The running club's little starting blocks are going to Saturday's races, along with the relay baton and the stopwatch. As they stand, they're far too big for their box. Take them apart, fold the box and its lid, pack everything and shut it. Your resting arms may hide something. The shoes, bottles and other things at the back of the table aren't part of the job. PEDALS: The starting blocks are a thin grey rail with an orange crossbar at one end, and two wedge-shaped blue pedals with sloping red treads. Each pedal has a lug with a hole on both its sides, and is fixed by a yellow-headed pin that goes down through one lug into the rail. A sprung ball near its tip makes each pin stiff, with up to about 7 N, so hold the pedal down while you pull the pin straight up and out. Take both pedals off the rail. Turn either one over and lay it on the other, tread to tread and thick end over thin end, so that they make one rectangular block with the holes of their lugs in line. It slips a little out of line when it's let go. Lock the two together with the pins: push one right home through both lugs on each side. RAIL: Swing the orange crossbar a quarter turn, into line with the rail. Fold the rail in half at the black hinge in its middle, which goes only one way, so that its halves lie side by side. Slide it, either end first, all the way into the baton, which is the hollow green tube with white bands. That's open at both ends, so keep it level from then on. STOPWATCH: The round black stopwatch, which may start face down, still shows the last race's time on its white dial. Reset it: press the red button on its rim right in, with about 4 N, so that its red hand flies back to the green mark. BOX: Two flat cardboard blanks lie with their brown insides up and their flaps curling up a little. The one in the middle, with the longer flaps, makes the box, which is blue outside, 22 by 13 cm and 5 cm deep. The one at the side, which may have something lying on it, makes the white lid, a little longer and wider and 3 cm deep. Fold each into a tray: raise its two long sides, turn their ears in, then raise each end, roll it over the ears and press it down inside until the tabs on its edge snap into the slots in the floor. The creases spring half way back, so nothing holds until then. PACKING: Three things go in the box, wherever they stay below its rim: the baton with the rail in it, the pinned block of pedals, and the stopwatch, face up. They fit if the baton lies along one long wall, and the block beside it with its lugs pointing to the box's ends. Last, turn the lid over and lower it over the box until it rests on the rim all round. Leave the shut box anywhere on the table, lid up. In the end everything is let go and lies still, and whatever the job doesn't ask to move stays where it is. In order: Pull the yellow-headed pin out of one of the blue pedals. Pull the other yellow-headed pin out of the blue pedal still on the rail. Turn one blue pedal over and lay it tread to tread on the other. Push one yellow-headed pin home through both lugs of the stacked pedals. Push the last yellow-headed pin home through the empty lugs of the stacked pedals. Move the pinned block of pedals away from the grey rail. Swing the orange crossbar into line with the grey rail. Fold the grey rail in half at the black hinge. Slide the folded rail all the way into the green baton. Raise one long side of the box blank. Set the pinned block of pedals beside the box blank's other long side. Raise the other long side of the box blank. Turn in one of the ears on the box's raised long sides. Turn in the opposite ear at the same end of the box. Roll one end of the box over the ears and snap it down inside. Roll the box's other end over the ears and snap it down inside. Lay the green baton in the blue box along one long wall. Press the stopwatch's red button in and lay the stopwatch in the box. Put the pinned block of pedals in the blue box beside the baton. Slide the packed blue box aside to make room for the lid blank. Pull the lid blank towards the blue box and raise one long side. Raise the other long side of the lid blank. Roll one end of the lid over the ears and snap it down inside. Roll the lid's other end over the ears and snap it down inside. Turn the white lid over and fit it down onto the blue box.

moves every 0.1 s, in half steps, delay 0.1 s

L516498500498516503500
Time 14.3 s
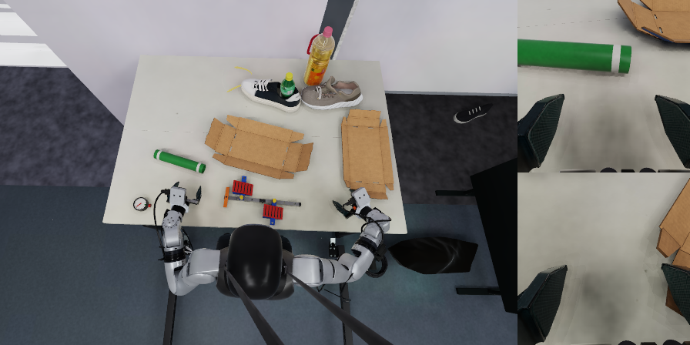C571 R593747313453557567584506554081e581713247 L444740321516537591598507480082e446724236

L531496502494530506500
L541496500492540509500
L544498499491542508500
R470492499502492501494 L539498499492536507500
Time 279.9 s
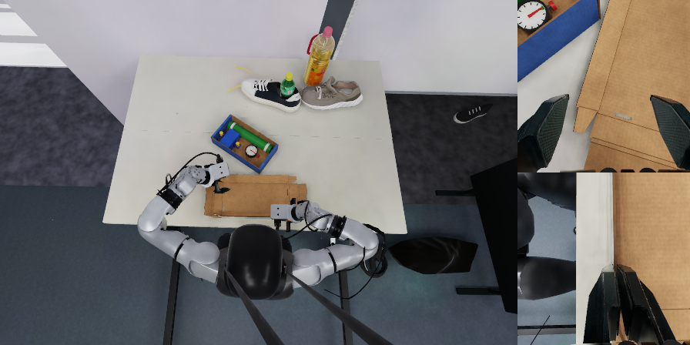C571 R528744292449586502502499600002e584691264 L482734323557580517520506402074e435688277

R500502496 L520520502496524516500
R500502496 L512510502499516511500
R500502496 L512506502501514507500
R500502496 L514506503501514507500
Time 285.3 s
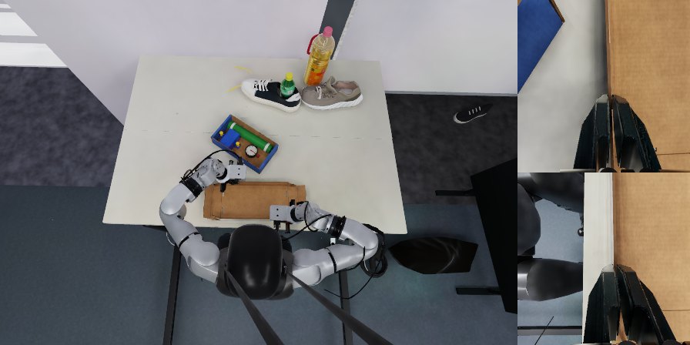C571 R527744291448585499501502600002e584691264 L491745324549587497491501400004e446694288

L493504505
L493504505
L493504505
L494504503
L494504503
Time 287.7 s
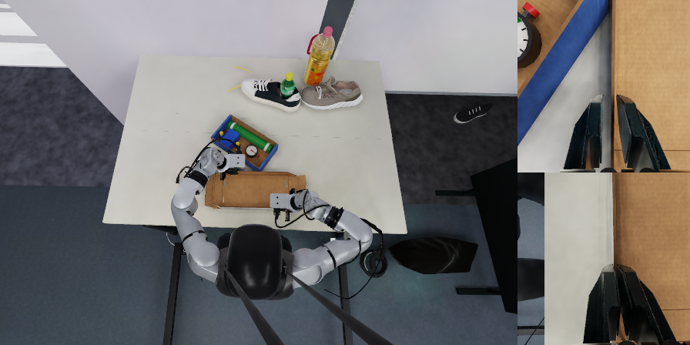C571 R528744301449586500502501600002e582693269 L490746335548588500495503400012e454695292

L505498498
L504498500500500500510
L500498500500500500510
L500498500500500500506
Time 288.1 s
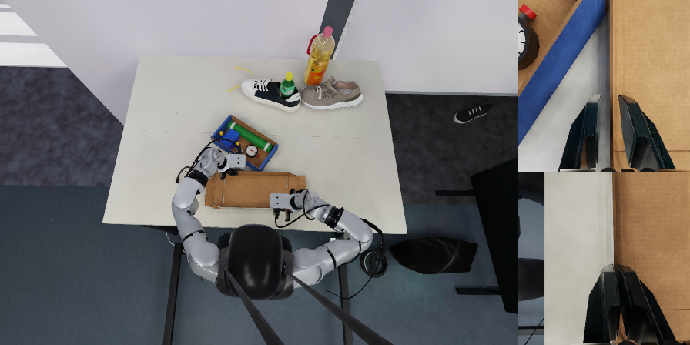C571 R528744301449586500502501600002e582693269 L490746335548588499494502400018e454695293

hold
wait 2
L496470500
L488440500
L487422499
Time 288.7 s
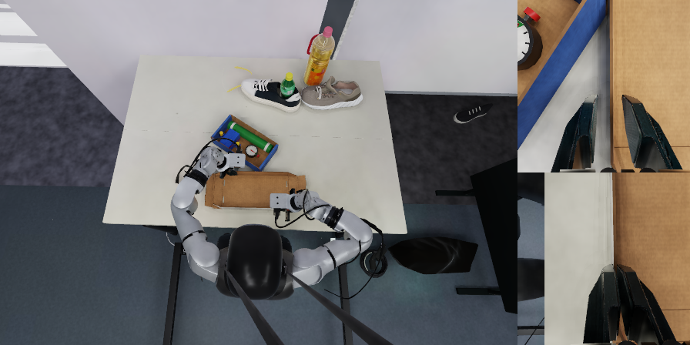C571 R528744301449586500502501600002e582693269 L489743335547588499494503400022e453694293

L495446497
L495462497504508500500
L489468499510518503500
L486478501517528507500
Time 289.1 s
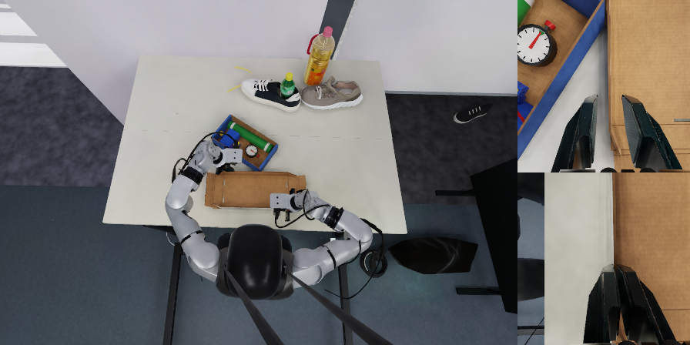C571 R528744301449586500502501600002e582693269 L487733335547588499491504400022e451689292

L485496503521536512500
L485508503524538514495
L483510502524538514495
L483512502524538514495
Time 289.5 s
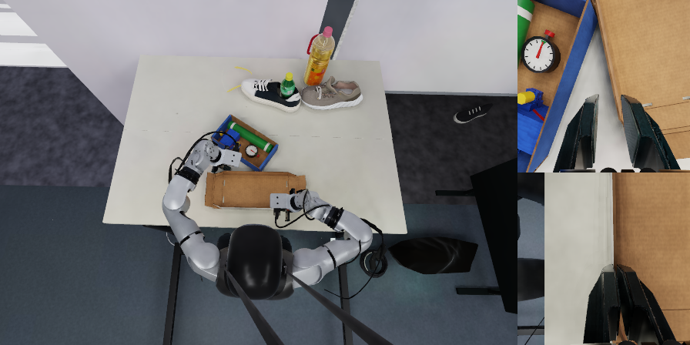C571 R528744301449586500502501600002e582693269 L485731335543590501471515406019e450687291

L485512503524538514500
L484512505524538514500
L485512503524538514500
L483512502524538514500
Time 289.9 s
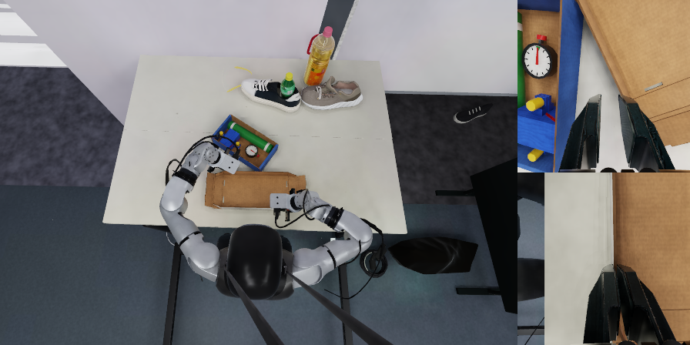C571 R528744301449586500502501600002e582693269 L483733335537593505449525418015e448687290

L482512504524538514500
L483512502523540513495
L483514502523538513494
L480514503523538513500
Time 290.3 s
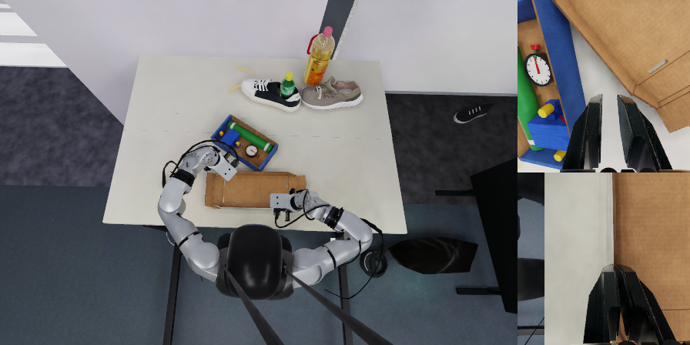C571 R528744301449586500502501600002e582693269 L481734336532594511429532437012e447687289

L483514502524538514500
L483512502523538513500
L481512501523538513500
L484514500523538513500
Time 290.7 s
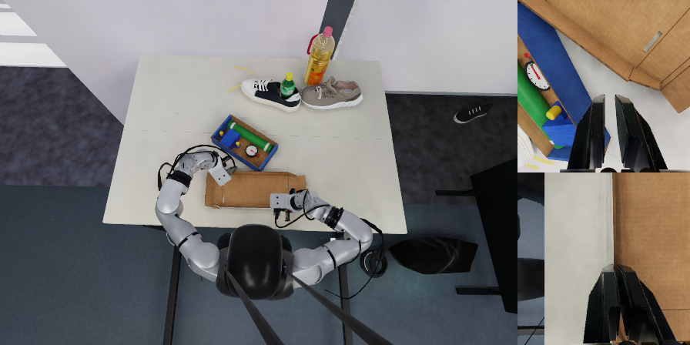C571 R528744301449586500502501600002e582693269 L478736336529594518415534460009e445687288

L481514501523538513500
L481514501523538515500
L486512501523538513500
L485512503523538513491
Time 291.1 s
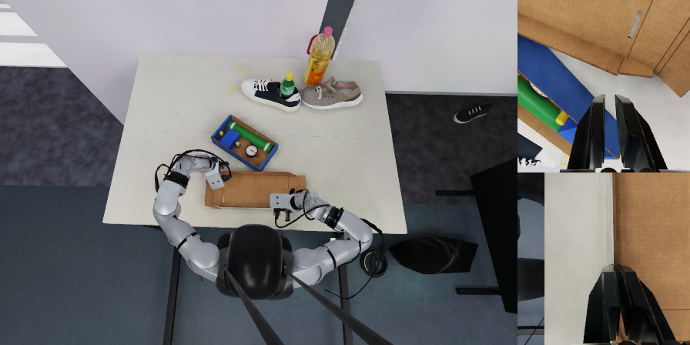C571 R528744301449586500502501600002e582693269 L475737336527593525406531485009e444687287

L485512503523538513491
L487508502516524509500
L490506501509510505500
hold
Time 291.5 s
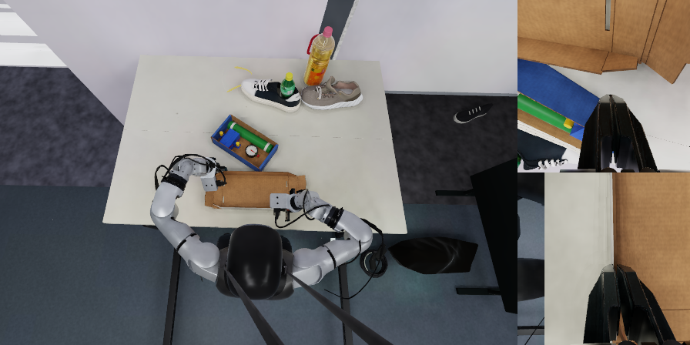C571 R528744301449586500502501600002e582693269 L472739337526591531404526507000e442687286

hold
hold
hold
hold
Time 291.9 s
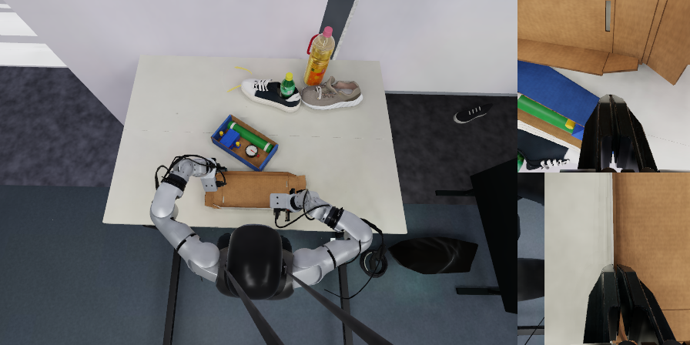C571 R528744301449586500502501600002e582693269 L473739337527591531404526507000e442687286

hold
hold
L492522507
L484546512502498501500
L490544490
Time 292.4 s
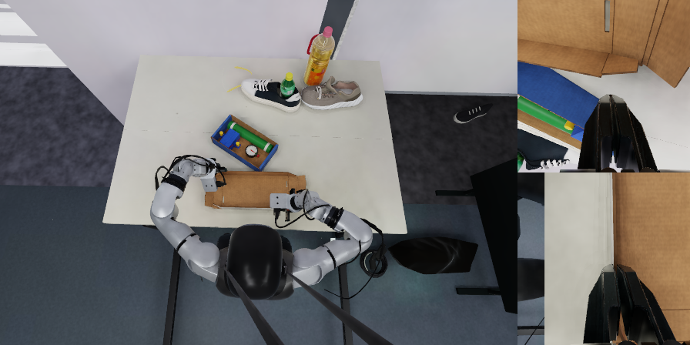C571 R528744301449586500502501600002e582693269 L472741337528591532404527507000e441688285

L500530463
L513510441
L523496435
L516474438
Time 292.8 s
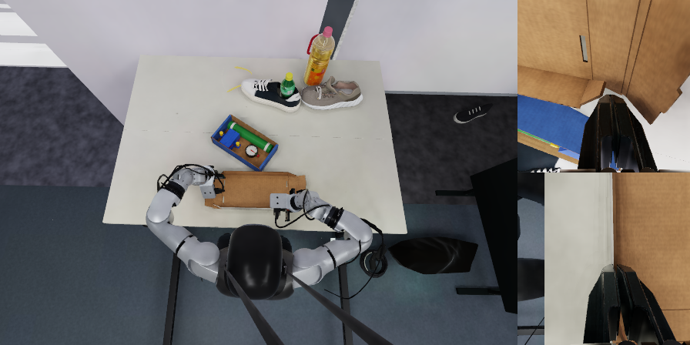C571 R528744301449586500502501600002e582693269 L470747331524591533403524506000e438689281

L508450449
L506456441
L508474424497504496500
L510490414496502495500
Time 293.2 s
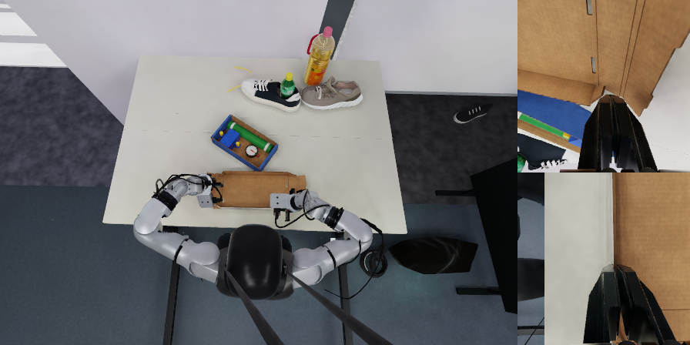C571 R528744301449586500502501600002e582693269 L469740321524591534403524506000e432684272

L510494414
L512498413
L511498412
L511502435
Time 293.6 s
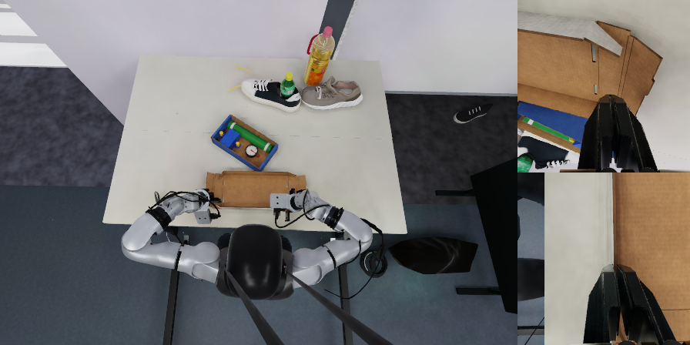C571 R528744301449586500502501600002e582693269 L468738307525591534403525505000e429678262

L506510441
L505520438
L501532445
L508540465
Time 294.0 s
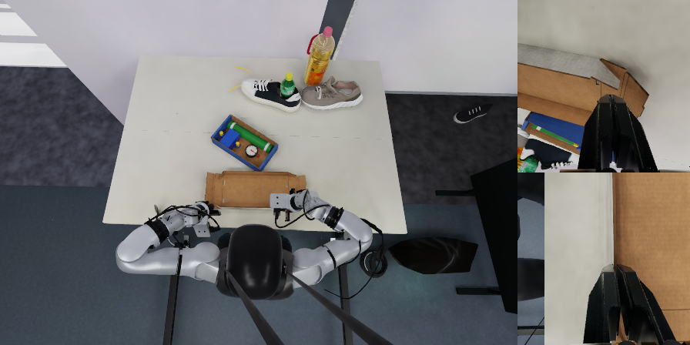C571 R528744301449586500502501600002e582693269 L469739297526591534403526505000e429674255

L512540500
L511536522
L508524546
L503514559
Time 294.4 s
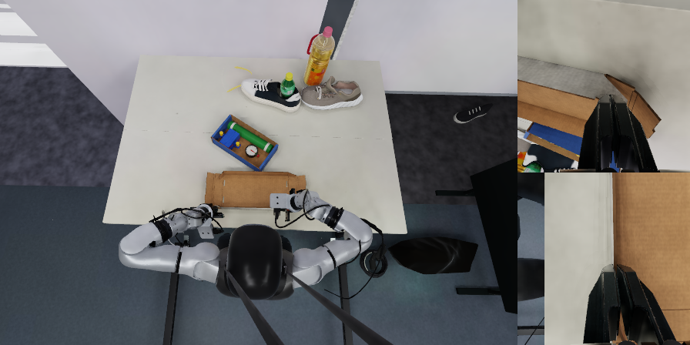C571 R528744301449586500502501600002e582693269 L472744298528590534404527507000e429678259

L498494561
L489480556495498497500
L472456553494498490500
L462440555493500484500
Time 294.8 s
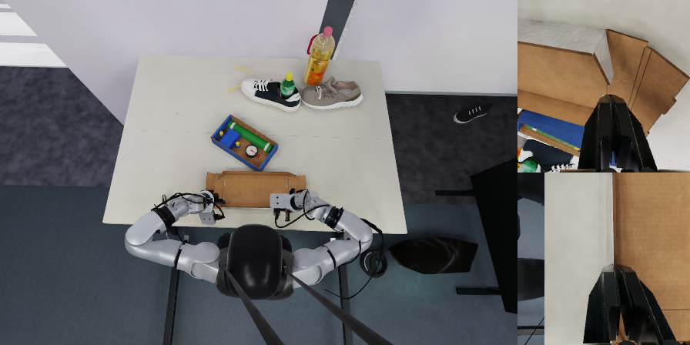C571 R528744301449586500502501600002e582693269 L471742310528590535404527508000e429681265

L442456534494498478500
L431482509493500475500
L429498496494500478500
L444500498496500486500
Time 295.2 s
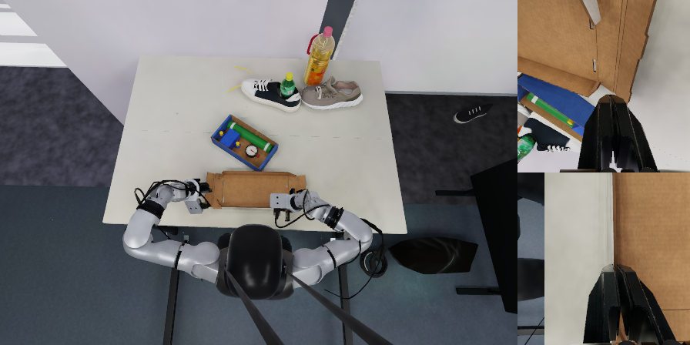C571 R528744301449586500502501600002e582693269 L462734316540586533408540507000e430679264

L460514498498500487500
L468526496498500487500
L470532497498498487500
L476528498499500490500
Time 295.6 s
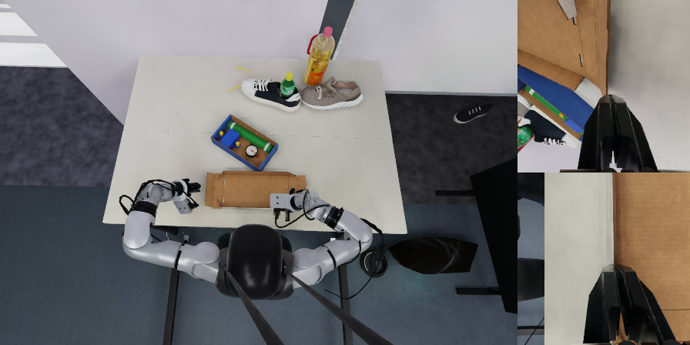C571 R528744301449586500502501600002e582693269 L455736317548582532413548507000e429680264

L480522498498500492500
L483520497498500495500
L484520496497498494500
L484518496497498494500
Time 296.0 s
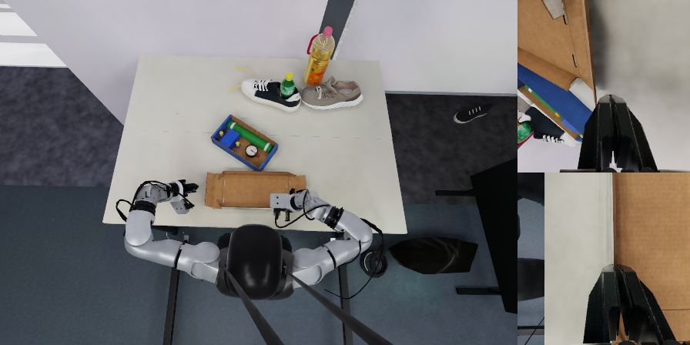C571 R528744301449586500502501600002e582693269 L453739317552579532416553507000e429682265

L484518496497498494500
L484518496
L490514494
L494508494
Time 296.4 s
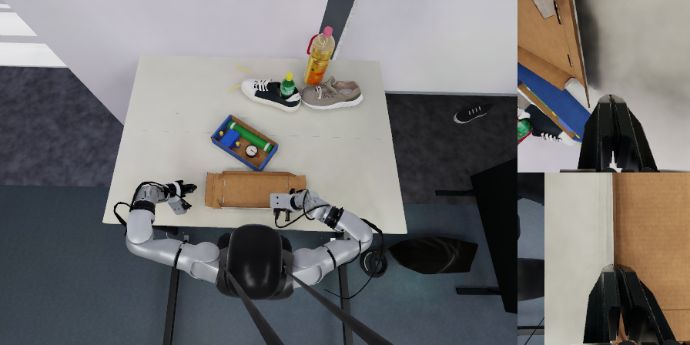C571 R528744301449586500502501600002e582693269 L451741317555577532418556507000e430683266

L496506495
L497506494
L497506494
L497506496
L497504496
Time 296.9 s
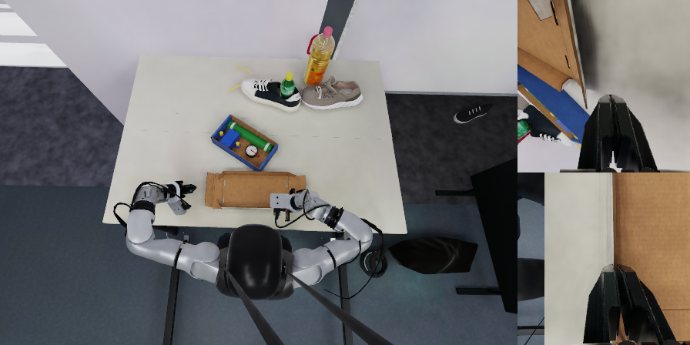C571 R528744301449586500502501600002e582693269 L451742317555577532417556506000e430683266

hold
hold
hold
hold
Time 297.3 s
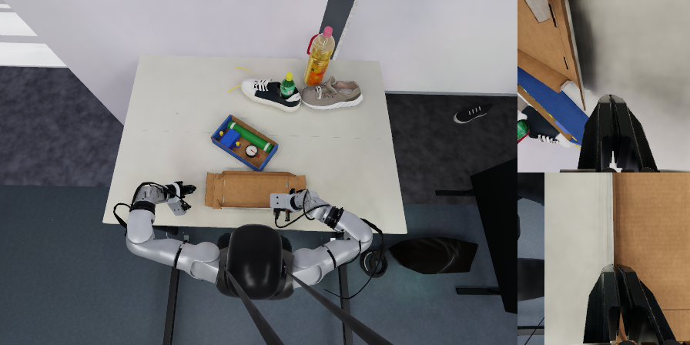C571 R528744301449586500502501600002e582693269 L450742316555578532417556506000e430684266

L508528502502502488500
L516556504502502476500
L538546505501500482500
L556516506501500494500
L551496503
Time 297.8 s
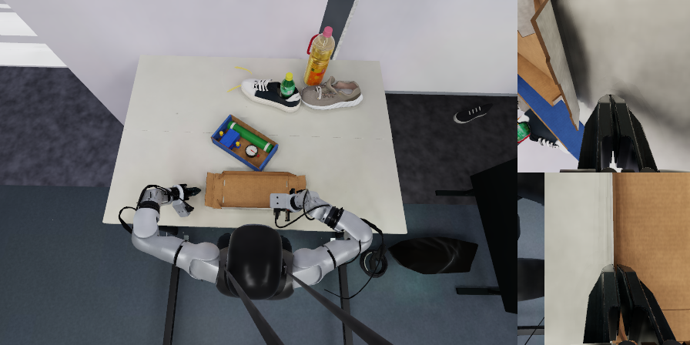C571 R528744301449586500502501600002e582693269 L455750316562573531423563506000e430689269

L561488502
L565482502502498501500
L559482501
L552478502502498513500
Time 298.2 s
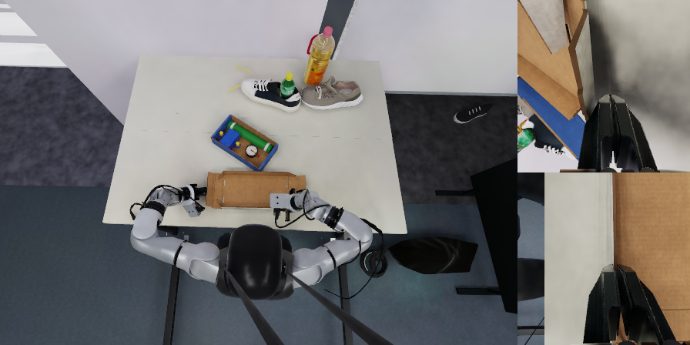C571 R528744301449586500502501600002e582693269 L464749316561573531422562506000e430688268

L546474503502500524500
L538466501502500529500
L530462501501502526500
L523466499501502514514
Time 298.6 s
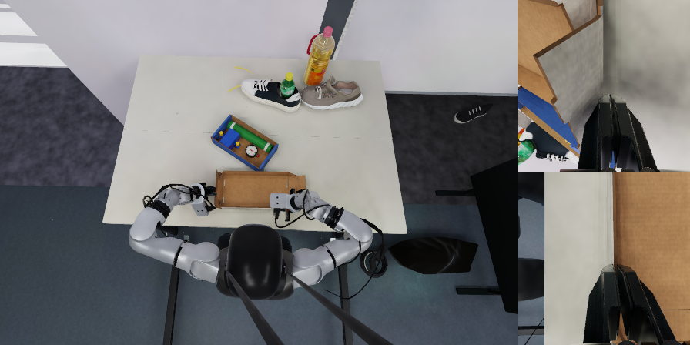C571 R528744301449586500502501600002e582693269 L469745316547582532413548506000e430685268

L523472499501502507509
L524486498500500500516
L524492498500502496510
L523498499500502496517
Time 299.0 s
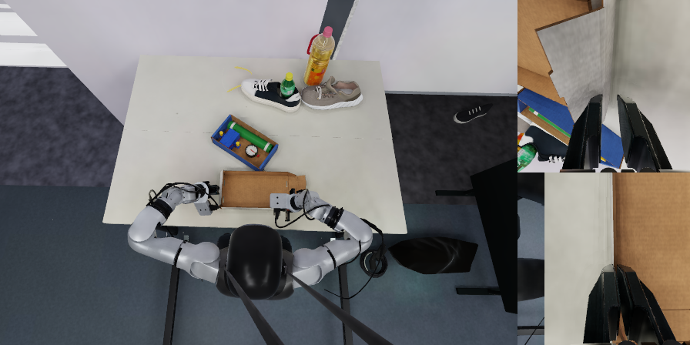C571 R528744301449586500502501600002e582693269 L471742316541585532409542506016e430684268

L523502499500502496512
L528504500500502496508
L531506499
L531510497498502503500
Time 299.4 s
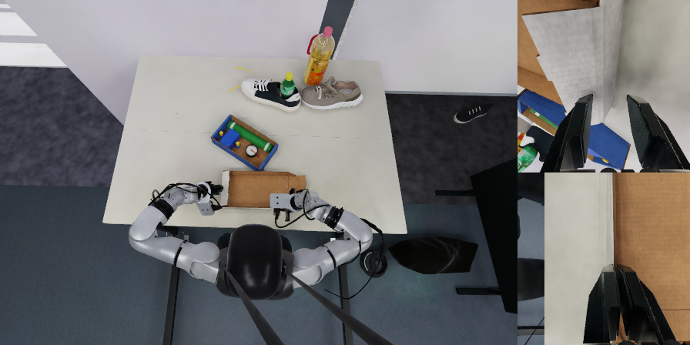C571 R528744301449586500502501600002e582693269 L473742317541585533409542507031e430685269

L526516494498502512500
L519518495497502521494
L513520493499502527494
L507522492498502531492
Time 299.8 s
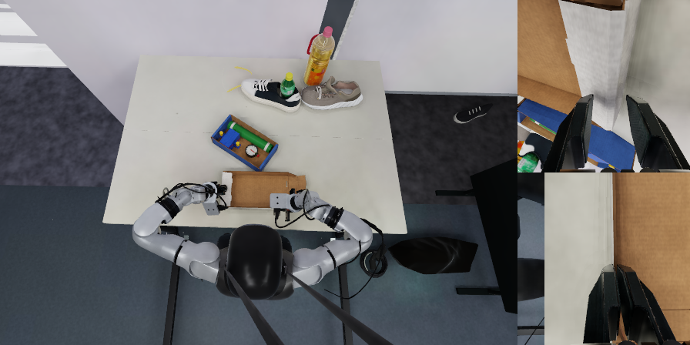C571 R528744301449586500502501600002e582693269 L477745317534588534406534507028e432687272

L499522493499500534495
L497514494499502522500
L496514495499502522494
L493512496500502525494
